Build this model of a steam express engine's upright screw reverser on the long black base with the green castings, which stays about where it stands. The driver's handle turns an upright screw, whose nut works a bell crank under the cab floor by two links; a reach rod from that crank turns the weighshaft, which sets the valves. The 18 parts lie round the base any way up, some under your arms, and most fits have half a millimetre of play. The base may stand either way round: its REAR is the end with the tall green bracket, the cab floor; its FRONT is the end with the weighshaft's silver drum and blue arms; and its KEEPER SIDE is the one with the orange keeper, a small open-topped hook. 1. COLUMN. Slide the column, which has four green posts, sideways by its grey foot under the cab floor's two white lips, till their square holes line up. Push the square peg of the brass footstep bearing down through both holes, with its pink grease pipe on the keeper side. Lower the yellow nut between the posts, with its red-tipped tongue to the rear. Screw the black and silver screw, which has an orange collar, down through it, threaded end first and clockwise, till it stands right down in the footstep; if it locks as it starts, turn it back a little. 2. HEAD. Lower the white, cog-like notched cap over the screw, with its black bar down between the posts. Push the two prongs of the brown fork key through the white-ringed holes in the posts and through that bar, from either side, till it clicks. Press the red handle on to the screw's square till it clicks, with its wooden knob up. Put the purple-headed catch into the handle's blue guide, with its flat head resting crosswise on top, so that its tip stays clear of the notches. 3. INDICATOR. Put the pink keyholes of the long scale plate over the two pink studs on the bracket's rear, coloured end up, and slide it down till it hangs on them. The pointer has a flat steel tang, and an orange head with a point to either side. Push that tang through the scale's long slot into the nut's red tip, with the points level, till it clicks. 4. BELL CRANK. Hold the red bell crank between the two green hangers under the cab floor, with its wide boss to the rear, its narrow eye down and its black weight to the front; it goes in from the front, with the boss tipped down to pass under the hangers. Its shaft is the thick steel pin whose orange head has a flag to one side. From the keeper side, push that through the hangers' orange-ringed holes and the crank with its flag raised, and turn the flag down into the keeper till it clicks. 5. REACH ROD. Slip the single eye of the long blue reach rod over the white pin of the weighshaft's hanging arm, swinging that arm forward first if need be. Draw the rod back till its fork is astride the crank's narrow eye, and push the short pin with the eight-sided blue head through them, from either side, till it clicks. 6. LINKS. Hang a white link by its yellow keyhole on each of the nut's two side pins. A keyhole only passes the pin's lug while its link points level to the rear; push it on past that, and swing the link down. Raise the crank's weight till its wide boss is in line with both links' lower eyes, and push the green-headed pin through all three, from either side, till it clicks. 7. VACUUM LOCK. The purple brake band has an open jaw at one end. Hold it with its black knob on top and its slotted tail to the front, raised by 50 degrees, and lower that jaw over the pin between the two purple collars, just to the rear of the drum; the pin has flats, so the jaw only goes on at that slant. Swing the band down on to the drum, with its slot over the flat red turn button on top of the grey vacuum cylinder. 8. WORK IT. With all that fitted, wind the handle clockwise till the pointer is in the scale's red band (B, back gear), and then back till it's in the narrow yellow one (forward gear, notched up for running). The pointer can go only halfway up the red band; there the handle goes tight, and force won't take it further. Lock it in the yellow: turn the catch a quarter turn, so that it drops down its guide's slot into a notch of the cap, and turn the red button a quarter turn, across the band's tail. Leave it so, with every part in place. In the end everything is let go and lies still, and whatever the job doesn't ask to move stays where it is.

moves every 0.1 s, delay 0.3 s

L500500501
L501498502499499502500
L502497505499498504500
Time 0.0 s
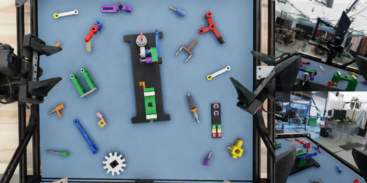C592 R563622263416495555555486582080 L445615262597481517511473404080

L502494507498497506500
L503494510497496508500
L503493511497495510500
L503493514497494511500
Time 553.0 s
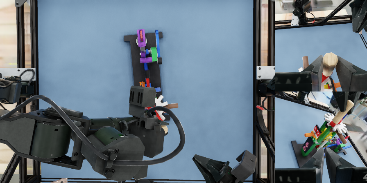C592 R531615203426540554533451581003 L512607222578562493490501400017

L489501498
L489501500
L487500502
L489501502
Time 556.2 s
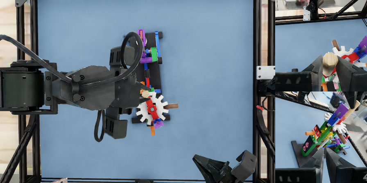C592 R531615203426540554533451581003 L503607243578562493491500400017

L514500499
L512500499
L511500497
L512499496
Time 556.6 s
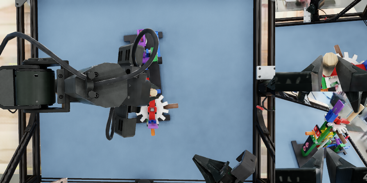C592 R531615203426540554533451581003 L507607243578562493491500400017

L511500496
L510501494
L510500492
L509500493
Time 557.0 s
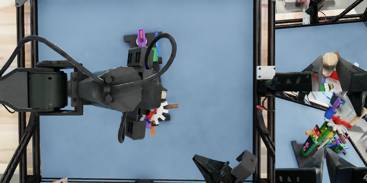C592 R531615203426540554533451581003 L512607242578562492490500400017

L507500492
L507499489
L506500491
L505499489
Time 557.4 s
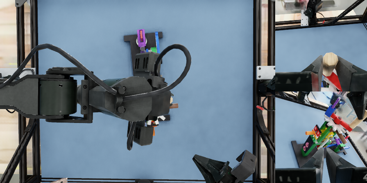C592 R531615203426540554533451581003 L516607239578562492490500400017

L503501488
L503500489
L501500489
L500500487
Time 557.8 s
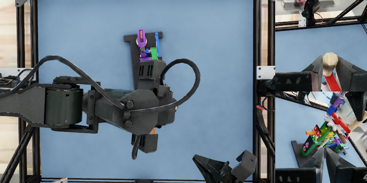C592 R531615203426540554533451581003 L518607235578562493490500400017

L499500489
L497500489
L496501490
L496500490
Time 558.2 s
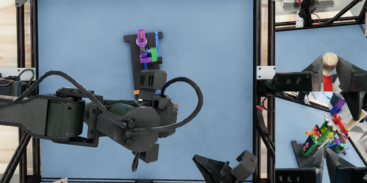C592 R531615203426540554533451581003 L518607231578562493490501400017

L495501491
L494500491
L493501492
L495501494
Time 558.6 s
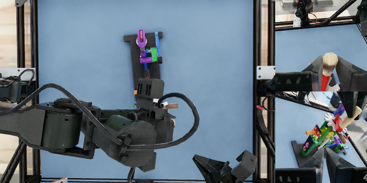C592 R531615203426540554533451581003 L517607226578562493490501400017

L495501496
L494500496
L494501496
L495500498
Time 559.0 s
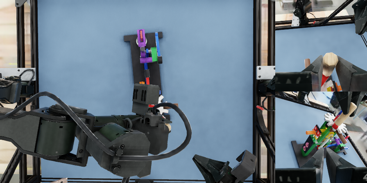C592 R531615203426540554533451581003 L515607223578562493490501400017

L496501498
L496500497
L497500499
L497500500
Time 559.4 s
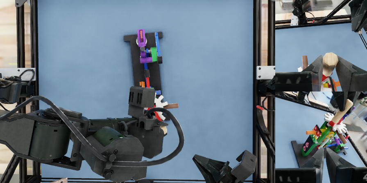C592 R531615203426540554533451581003 L512607222578562493490501401017

L496500500
L495500499
L495500499
L496500499
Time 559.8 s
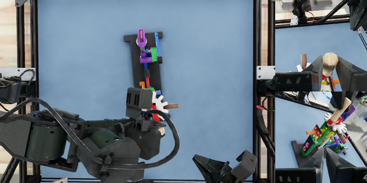C592 R531615203426540554533451581003 L511607221578562493490501400017

L496500500
L495500499
L496500499
L498500500
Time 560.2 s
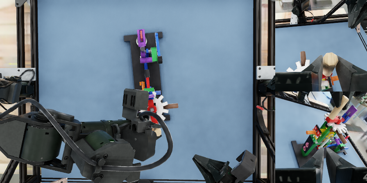C592 R531615203426540554533451581003 L509607221578562492490501401017

hold
hold
hold
hold
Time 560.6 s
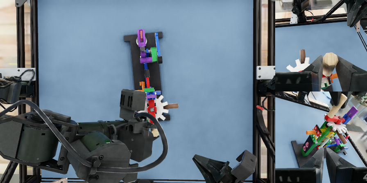C592 R531615203426540554533451581003 L508607220578562493490501401017

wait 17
L506500501
L511501501
L514499504
L514500505
L512501506
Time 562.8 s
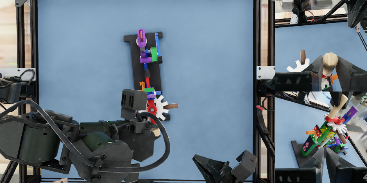C592 R531615203426540554533451581003 L509607220578562493490501400017

L511500508
L510501510
L509500511
L507500511
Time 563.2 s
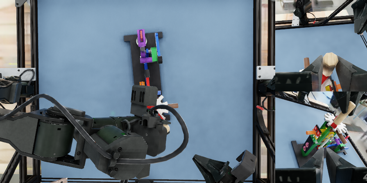C592 R531615203426540554533451581003 L515607223578562493491501400017

L505501513
L503501513
L502501514
L500501515
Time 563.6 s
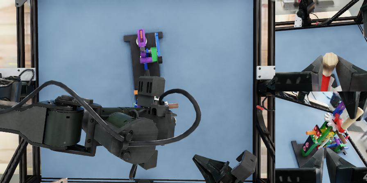C592 R531615203426540554533451581003 L518607228578562493491501400017

L498501514
L496501513
L495501513
L493501512
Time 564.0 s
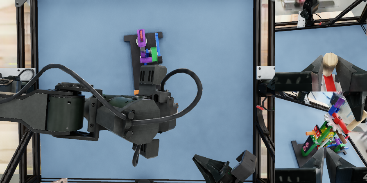C592 R531615203426540554533451581003 L518607234578562493491500400017

L491501512
L490502510
L488502509
L487501507
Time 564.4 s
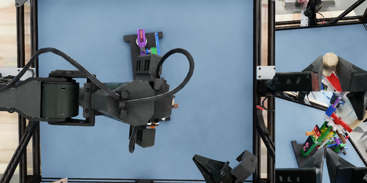C592 R531615203426540554533451581003 L516607238578562493491500400017

L487502506
L486503504
L485502502
L485502500
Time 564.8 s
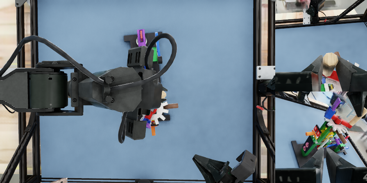C592 R531615203426540554533451581003 L511607243578562493491500400017

L485502499
L486503497
L486502495
L487501493
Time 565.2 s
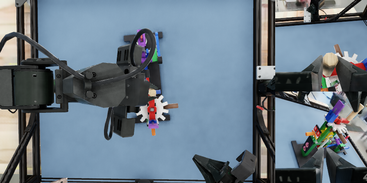C592 R531615203426540554533451581003 L505607243578562493491500400017

L487502492
L489502490
L490502489
L491501488
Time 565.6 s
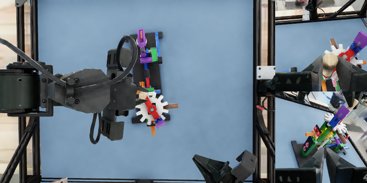C592 R531615203426540554533451581003 L500607241578562493490500400017

L493501487
L494502487
L496501486
L498501485
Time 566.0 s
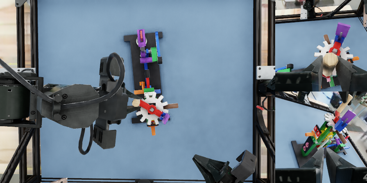C592 R531615203426540554533451581003 L496607237578562493490501400017

L500500485
L502500485
L504500486
L506501487
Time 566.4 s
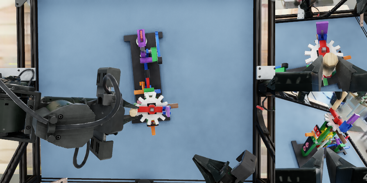C592 R531615203426540554533451581003 L495607231579561493490501400017

L507501487
L509500488
L510500490
L511500491
